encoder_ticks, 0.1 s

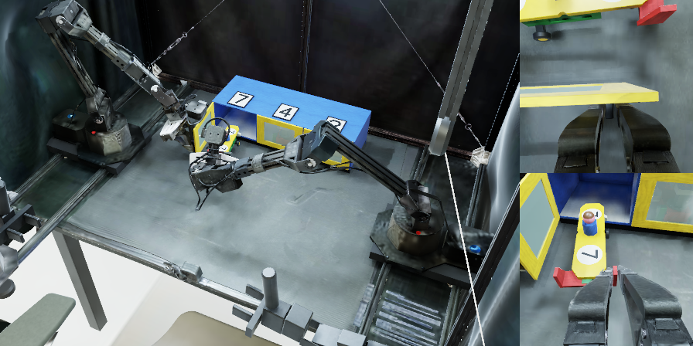R joints 15 52 -27 -67 88 115, 50 85 82, 92 13 -37, 15 -99 3, 4. L joints 23 -17 65 -21 17 36, 81 225 40, 5 -44 -90, -100 -9 -1, 8. Camera -963 -468 1076, 67 30 -68, 41 -91 0
2221,2638,1740,1283,3044,3356,4,2310,1856,2791,1811,2242,2457,8

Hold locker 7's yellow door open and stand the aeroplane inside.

2225,2644,1721,1273,3048,3352,0,2389,1837,2808,1671,2294,2719,3
